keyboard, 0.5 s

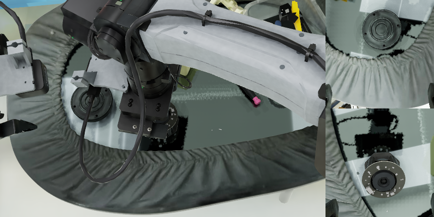R -51 616 252, 1 100 -1, 21 1 98, 93. L -251 586 262, 39 89 24, 19 17 -97, 97. Camera 700, -6 93 37, 100 7 0

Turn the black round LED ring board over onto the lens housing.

R> d1 f18 w1 x12 L> a1
